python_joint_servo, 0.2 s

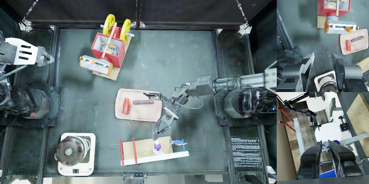R joints -8 6 44 107 61 -42, -142 -58 176, -77 61 -20, 6 -25 -97, 13. L joints 31 -41 19 -2 94 135, 100 301 336, 12 -29 -95, -27 -93 25, 33. Camera -122 33 850, 22 -4 -97, -1 -100 4
right.servo_j([-0.140, 0.103, 0.763, 1.875, 1.069, -0.734])
right.gripper.move(0.013)
left.servo_j([0.547, -0.724, 0.330, -0.037, 1.643, 2.349])
left.gripper.move(0.033)

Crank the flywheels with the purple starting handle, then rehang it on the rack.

right.servo_j([-0.119, 0.184, 0.694, 1.905, 1.065, -0.751])
right.gripper.move(0.000)
left.gripper.move(0.034)
